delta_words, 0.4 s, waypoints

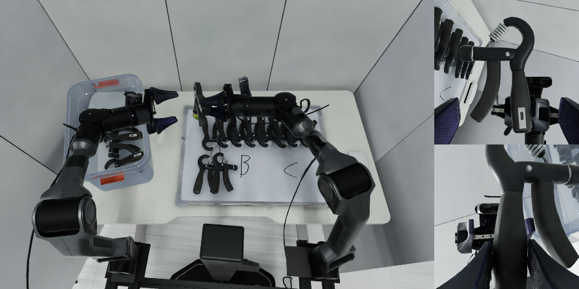R -38 631 468, -97 18 16, 14 96 -25, 30. L -139 635 467, 85 27 44, 14 -94 31, 84. Camera 961, -1 88 47, 100 1 0

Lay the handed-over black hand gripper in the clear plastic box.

R tipaway 0 close 30 L right 76 down 27 away 34 tipnear 3 open 1
